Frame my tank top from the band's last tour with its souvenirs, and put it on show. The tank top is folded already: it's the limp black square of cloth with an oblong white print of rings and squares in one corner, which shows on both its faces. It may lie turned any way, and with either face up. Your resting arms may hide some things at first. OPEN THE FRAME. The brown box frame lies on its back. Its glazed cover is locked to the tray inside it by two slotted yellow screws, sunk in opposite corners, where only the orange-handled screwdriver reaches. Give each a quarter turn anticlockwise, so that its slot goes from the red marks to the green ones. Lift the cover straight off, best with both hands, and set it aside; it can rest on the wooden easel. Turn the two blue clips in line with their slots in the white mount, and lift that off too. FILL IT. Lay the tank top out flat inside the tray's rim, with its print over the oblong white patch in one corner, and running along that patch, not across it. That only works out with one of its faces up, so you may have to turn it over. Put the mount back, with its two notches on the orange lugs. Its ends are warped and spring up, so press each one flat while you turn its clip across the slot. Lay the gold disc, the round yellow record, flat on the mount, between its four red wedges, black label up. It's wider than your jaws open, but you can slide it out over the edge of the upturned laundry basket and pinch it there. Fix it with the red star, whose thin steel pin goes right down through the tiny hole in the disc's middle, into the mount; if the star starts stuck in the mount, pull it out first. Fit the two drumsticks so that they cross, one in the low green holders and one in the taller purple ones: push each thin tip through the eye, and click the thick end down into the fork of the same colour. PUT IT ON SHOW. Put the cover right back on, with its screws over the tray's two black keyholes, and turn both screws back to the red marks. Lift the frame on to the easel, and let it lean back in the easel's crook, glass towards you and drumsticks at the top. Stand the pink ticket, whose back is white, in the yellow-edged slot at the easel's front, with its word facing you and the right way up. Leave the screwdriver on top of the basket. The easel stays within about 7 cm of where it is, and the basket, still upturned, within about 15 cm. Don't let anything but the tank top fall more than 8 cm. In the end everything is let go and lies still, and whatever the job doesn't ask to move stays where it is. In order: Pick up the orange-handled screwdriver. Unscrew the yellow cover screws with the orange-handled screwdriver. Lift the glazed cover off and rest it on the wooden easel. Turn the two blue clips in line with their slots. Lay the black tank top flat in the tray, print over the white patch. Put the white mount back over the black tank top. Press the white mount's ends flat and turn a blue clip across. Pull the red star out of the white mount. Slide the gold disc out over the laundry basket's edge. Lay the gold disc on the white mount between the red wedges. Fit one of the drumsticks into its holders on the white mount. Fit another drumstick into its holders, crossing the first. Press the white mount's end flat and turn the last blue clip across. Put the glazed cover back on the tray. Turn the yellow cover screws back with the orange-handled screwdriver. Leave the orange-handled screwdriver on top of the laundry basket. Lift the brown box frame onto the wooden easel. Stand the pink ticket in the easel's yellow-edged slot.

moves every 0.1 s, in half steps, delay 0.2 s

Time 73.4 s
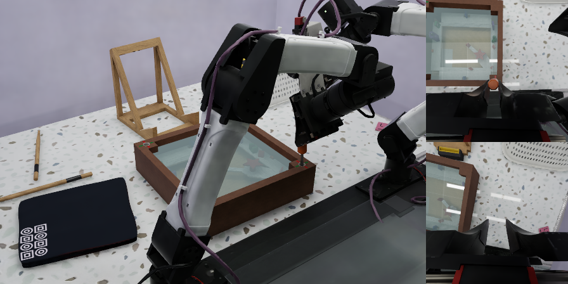C530 R559624519451574546569501572043 L547627472461566564584497554020

L470428466506536506490
L472442470508530504490
L478460478508524504490
L480478482506518506490
L482480484506516504490
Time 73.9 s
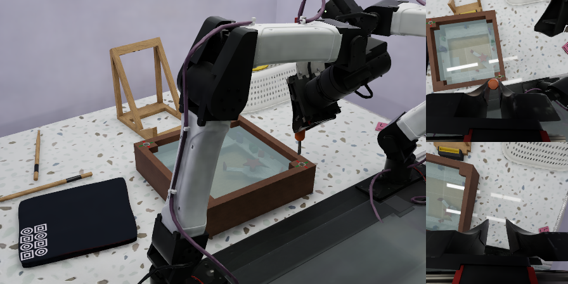C530 R559624519451574546569501572043 L543618467471566570592499539020

L484476486508514502490
L484472486508512500490
L484468486508512498490
L486470488508510498490
L488474490508508498490
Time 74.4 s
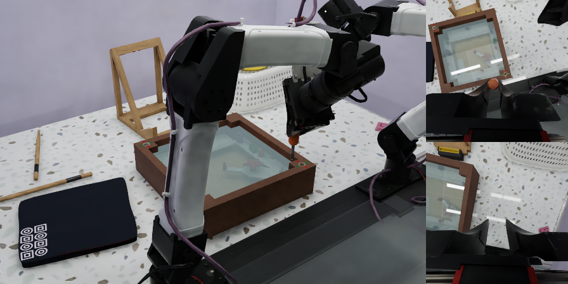C530 R559624519451574546569501572043 L540618464474566571594502533020

L492476494508506498490
L494478496508506498490
L494480498508504498490
L494478498508504498490
L496478500508502498490
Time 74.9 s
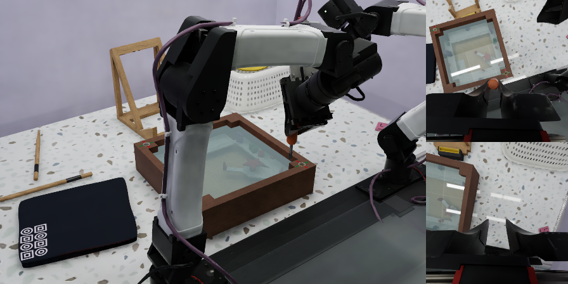C530 R559624519451574546569501572043 L539618463475565571595503531020

L498482502506502500490
L496492504
L496500504
L496500504
L496502504
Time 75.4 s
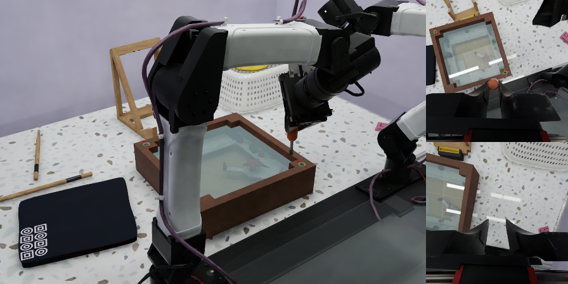C530 R559624519451574546569501572043 L539615463478565573596500529020

hold
hold
hold
hold
hold
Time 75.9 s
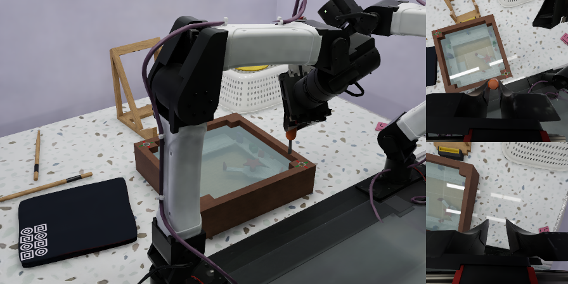C530 R559624519451574546569501572043 L538615463477563574596501529020

L472508506492498506490
L442512510484496512490
L416516514476496518490
L422512510476496514490
L422508504472498514490
L424508502470498514490
